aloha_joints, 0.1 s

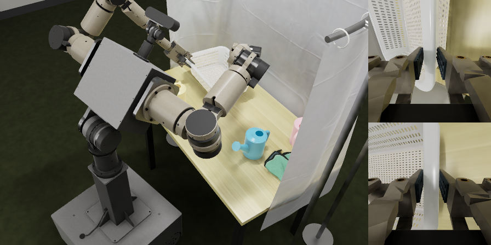R joints 61 98 111 48 -24 37 47, 733 -156 124, 35 13 -93, -31 -92 -25, 21. L joints -102 109 73 -106 12 3 -110, 694 130 124, 61 -21 -77, -73 24 -64, 20. Base. Camera -479 -984 1349, 49 49 -72, 70 -71 0
[-1.785, 1.896, 1.279, -1.846, 0.209, 0.055, -1.921, 0.27, 1.061, 1.711, 1.943, 0.839, -0.424, 0.652, 0.828, 0.27, 0.000, 0.000, 0.000]

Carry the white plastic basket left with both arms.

[-1.780, 1.900, 1.298, -1.872, 0.207, 0.087, -1.930, 0.17, 1.022, 1.733, 1.946, 0.780, -0.421, 0.671, 0.810, 0.18, 0.000, 0.000, 0.000]
